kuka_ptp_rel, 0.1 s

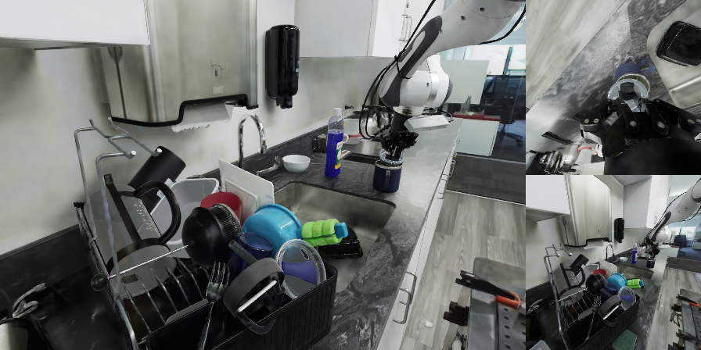R joints -35 33 -15 -105 15 151 -22, 467 -536 277, 17 -20 -97, 62 78 -5, 30. Camera 248 568 586, 54 -77 -35, -82 -58 0

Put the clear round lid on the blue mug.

PTP_REL {A1 -0.09, A2 0.00, A3 0.09, A4 0.10, A5 0.27, A6 -0.22, A7 -0.29}
GRIP(0.0)
